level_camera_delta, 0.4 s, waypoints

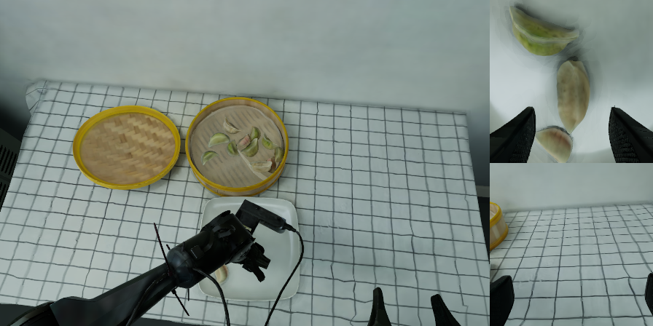R 289 618 -14, 7 26 96, 99 6 -9, 99. L -19 707 82, 3 100 3, 88 -1 -48, 52. Camera 773, -1 93 38, 100 1 0

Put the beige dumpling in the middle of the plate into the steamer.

R500500500 L505541504500499500501
